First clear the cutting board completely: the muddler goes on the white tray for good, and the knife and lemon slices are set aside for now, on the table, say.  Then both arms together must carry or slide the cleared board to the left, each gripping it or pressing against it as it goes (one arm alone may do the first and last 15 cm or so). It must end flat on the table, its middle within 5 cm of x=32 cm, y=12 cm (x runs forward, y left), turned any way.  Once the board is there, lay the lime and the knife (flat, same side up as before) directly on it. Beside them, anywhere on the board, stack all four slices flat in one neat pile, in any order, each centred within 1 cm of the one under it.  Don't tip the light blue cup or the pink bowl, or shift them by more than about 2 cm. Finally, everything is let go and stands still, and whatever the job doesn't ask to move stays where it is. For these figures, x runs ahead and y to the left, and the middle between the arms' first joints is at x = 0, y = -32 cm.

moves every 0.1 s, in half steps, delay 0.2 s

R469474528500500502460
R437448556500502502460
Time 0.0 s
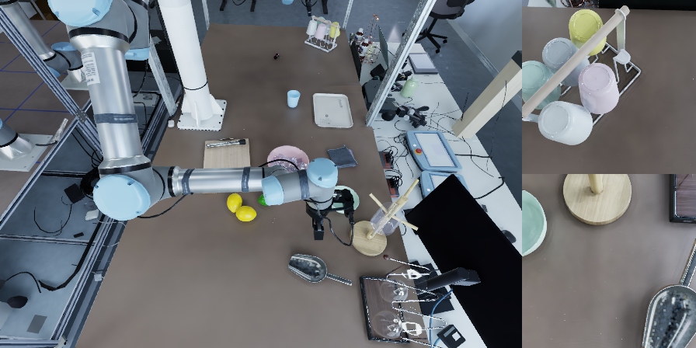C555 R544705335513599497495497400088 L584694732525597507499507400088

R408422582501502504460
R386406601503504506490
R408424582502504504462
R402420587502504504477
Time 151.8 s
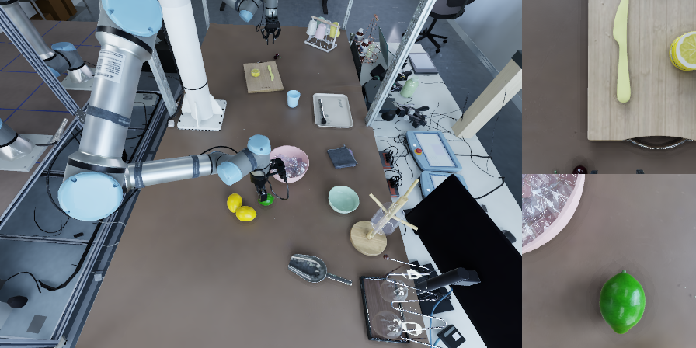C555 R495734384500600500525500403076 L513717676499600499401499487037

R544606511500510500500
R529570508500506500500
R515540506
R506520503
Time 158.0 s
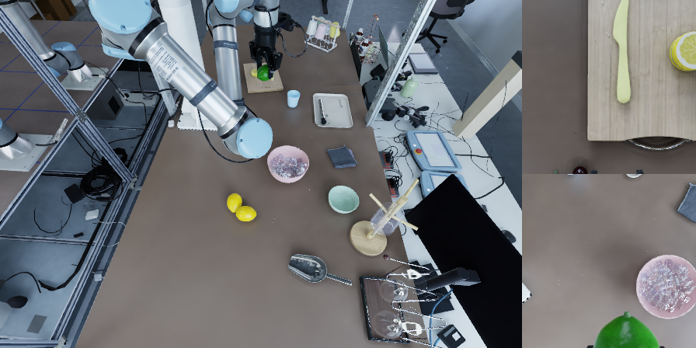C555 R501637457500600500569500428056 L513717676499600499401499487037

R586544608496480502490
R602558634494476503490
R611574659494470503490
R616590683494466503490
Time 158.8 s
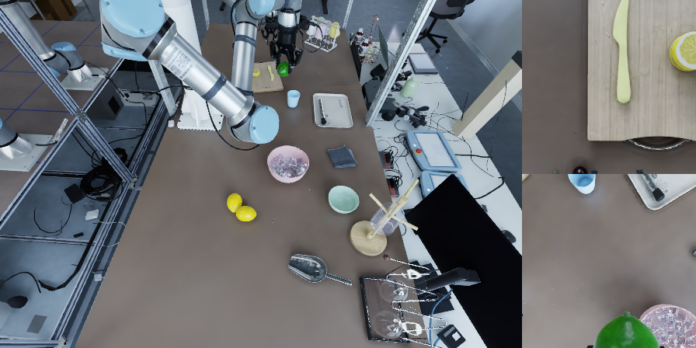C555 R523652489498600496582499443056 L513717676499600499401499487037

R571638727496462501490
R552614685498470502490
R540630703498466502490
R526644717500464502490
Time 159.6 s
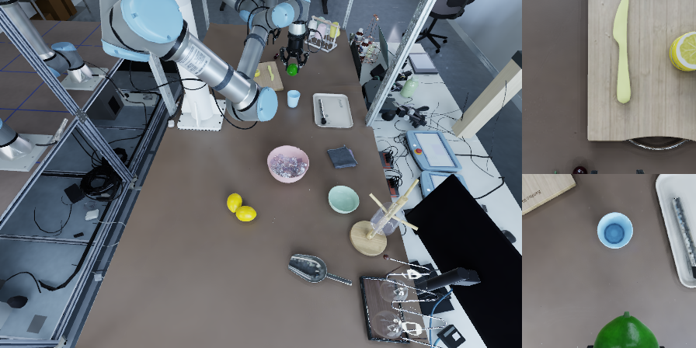C555 R536681534499600494594499466056 L513717676499600499401499487037

R465636688502470502490
R447646698502468502490
R452618659502474502490
R433628670504472501490
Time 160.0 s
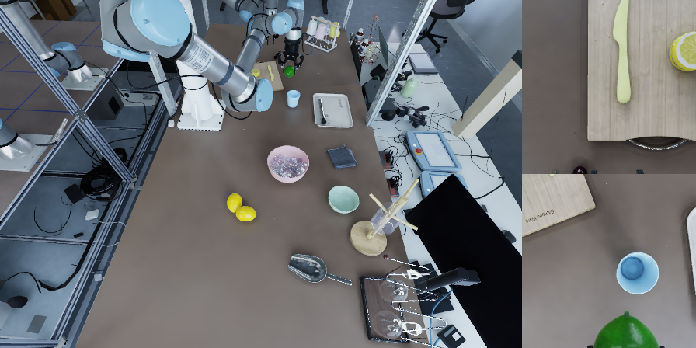C555 R534697556499600494598499478056 L513717676499600499401499487037

R415634674504470499490
R394644683506468499490
R410614647504474499490
R399612642504474501490
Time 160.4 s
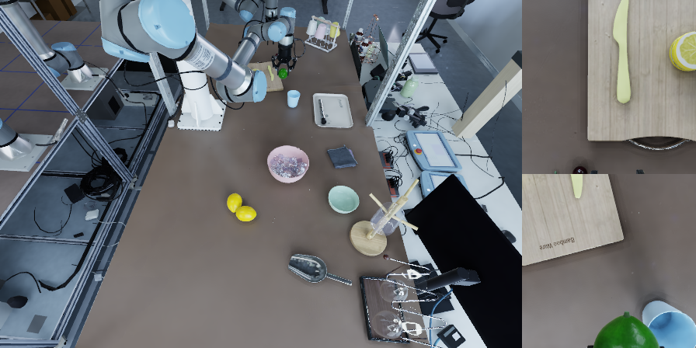C555 R526714576500600495599500490056 L513717676499600499401499487037

R390606635504476501490
R380606632506474501490
R375600627506476501490
R377590612506476499490
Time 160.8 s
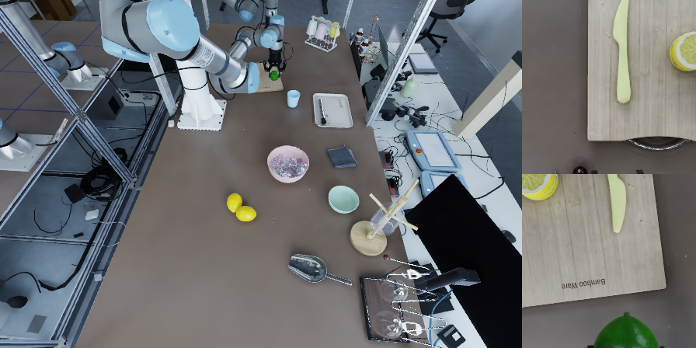C555 R515728593500600497600500501056 L513717676499600499401499487037

R389576595506480499490
R407558576504484499490
R430540555504488499490
R452524536502492500490
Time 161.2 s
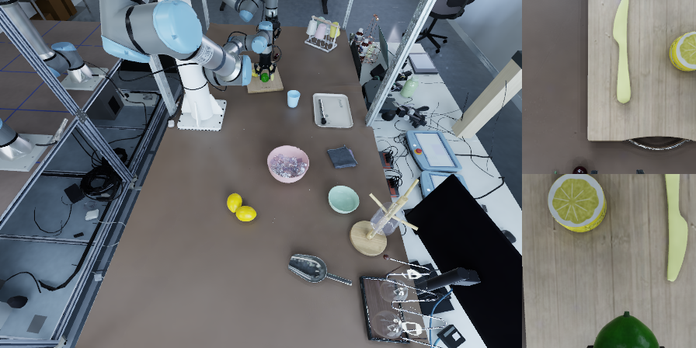C555 R501739605500600499600500510056 L513717676500600499401499487037

R471512522
R482504514
R489500509
R493498507
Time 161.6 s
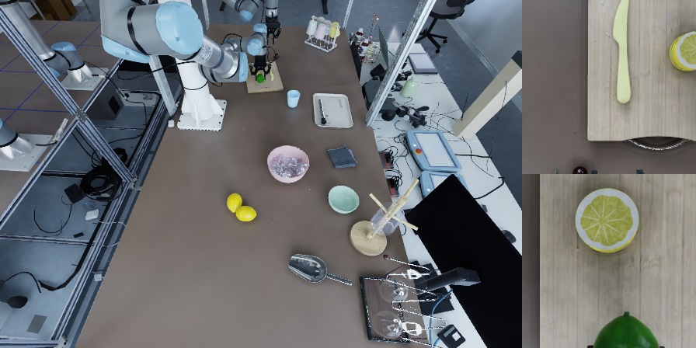C555 R496742609500600500599500513056 L513717676500600499401499487037

R495496507
R495496507
R497498504
hold
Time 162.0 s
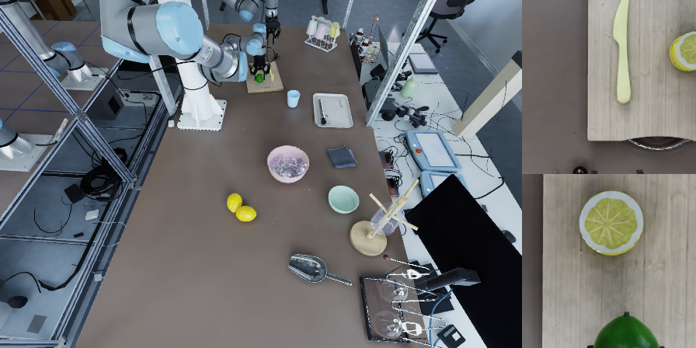C555 R496742609500600500599500513056 L513717676500600499401499487037

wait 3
R502512498
R502524498
R502526498
R500520500
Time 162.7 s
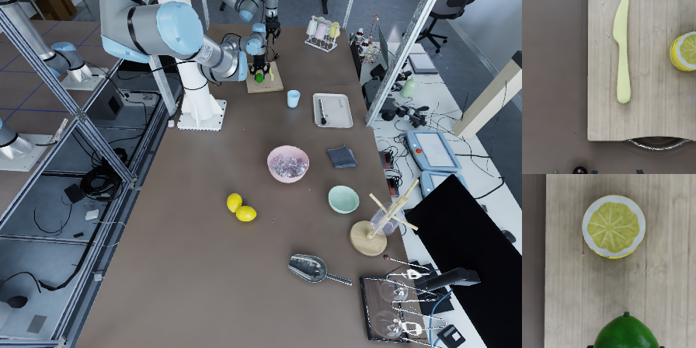C555 R495742610500600500599500513056 L513717676500600499401499487037

R500514500
R500506500500500500519
R500504500500500500519
R500502500500500500519
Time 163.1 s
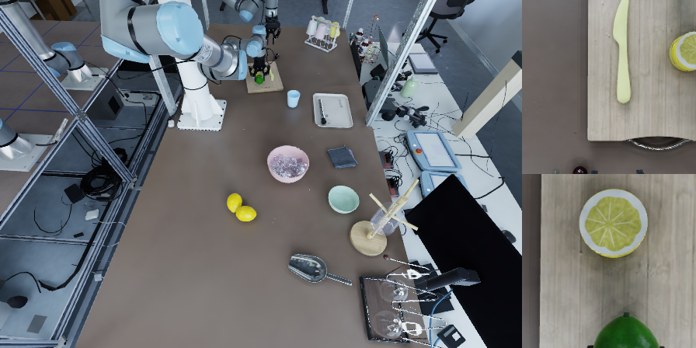C555 R495745610500600500599500513056 L513717676500600499401499487037

R500500500500500500519
R500452500500500500515
R500404500
R498368470
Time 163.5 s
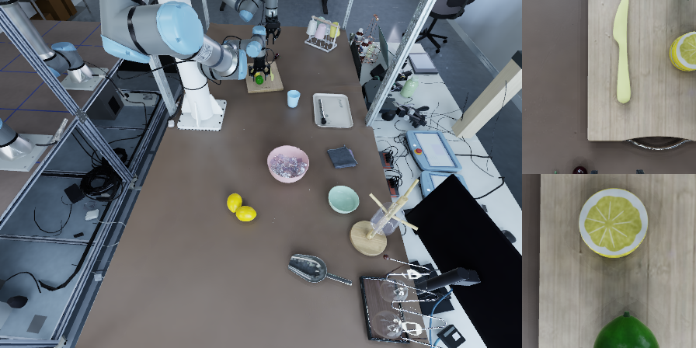C555 R495745610500600500599500513075 L513717676500600499401499487037

R497352432
R497348398
R496384408
R494386392
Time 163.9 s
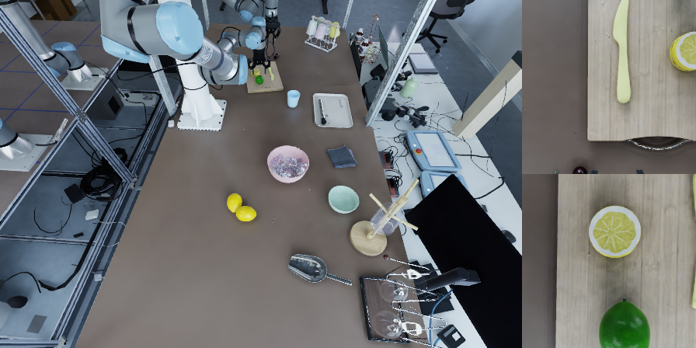C555 R495728607500600500599500513075 L513717676500600499401499487037

R495422416
R496448438
R499470460
R501488476
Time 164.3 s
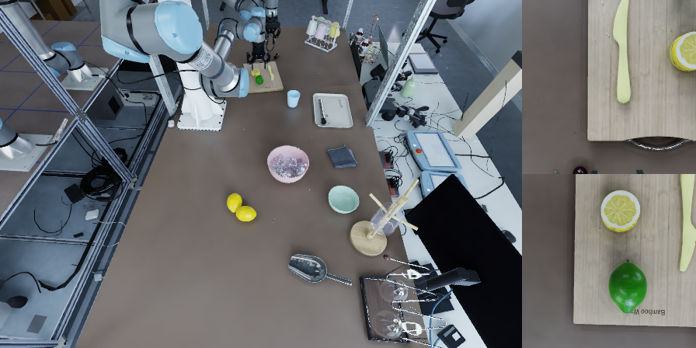C555 R494717598500600500599500513075 L513717676500600499401499487037

R502496486
R503500492
R503502496
hold
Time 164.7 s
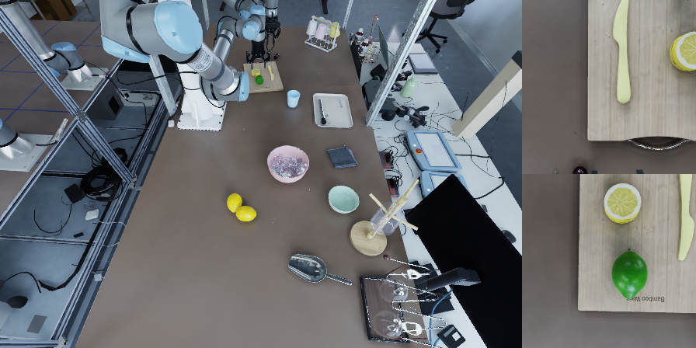C555 R494714594500600500599500513075 L513717676500600499401499487037

hold
R501502504
R499502504
R499502504
R499498504
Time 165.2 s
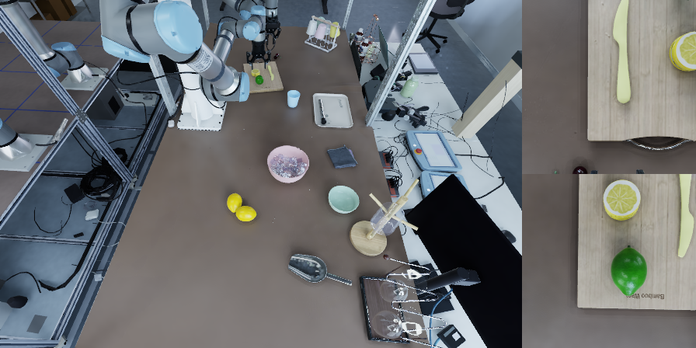C555 R494714593500600500599500513075 L513717676500600499401499487037

R499498504
R499496504
R498496502
hold
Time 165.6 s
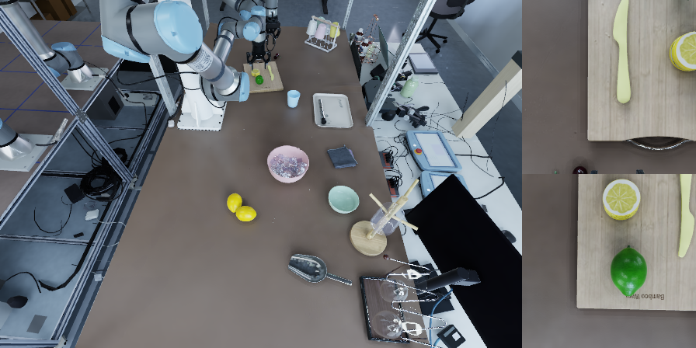C555 R494715594500600500599500513075 L513717676500600499401499487037

hold
hold
hold
hold
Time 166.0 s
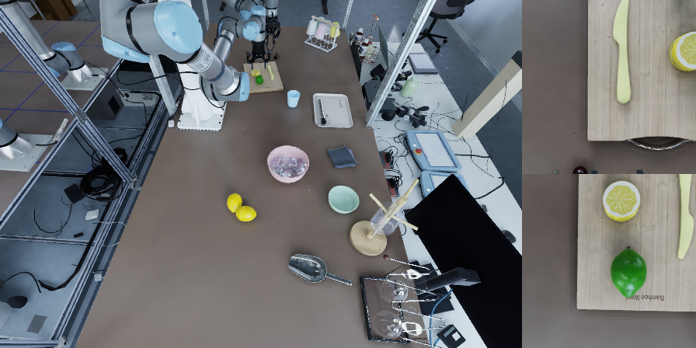C555 R494714594500600500599500513075 L513717676500600499401499487037

hold
hold
hold
hold
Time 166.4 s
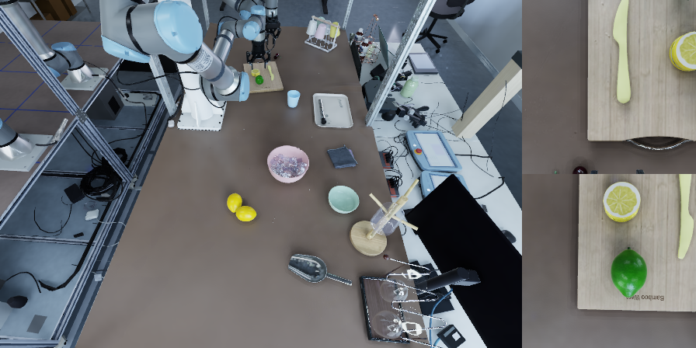C555 R494714594500600500599500513075 L513717676500600499401499487037

hold
hold
hold
hold
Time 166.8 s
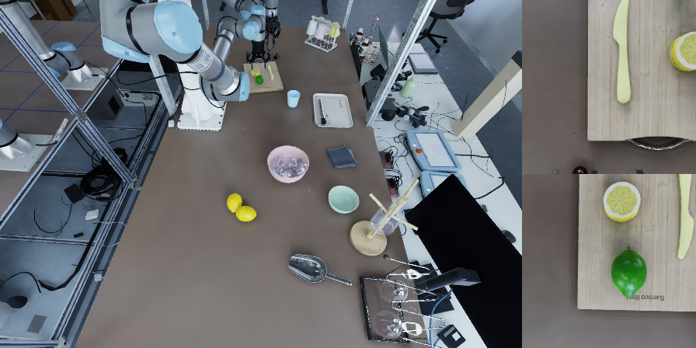C555 R494714594500600500599500513075 L513717676500600499401499487037

done
